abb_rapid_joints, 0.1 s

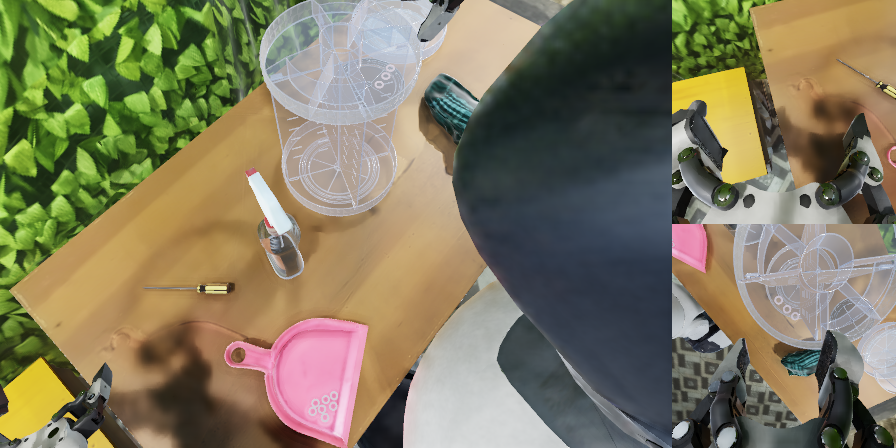R joints -83 52 111 -90 60 -36 80, 380 -264 377, 24 33 -91, 82 -57 0, 70. L joints 81 -54 -112 -124 37 -6 -76, 456 352 143, 77 -21 -60, -25 -97 1, 121. Camera 163 141 719, 28 -33 -90, -76 -65 0
T_ROB_R: MoveAbsJ [-83.1,51.9,111.4,-90.4,59.8,-36.3,80.0], vmax, fine, tool0;
T_ROB_R: g_MoveTo 69.8;
T_ROB_L: MoveAbsJ [80.6,-53.8,-112.0,-124.2,37.4,-5.7,-76.1], vmax, fine, tool0;
T_ROB_L: g_MoveTo 120.6;

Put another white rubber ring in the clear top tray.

Stop;
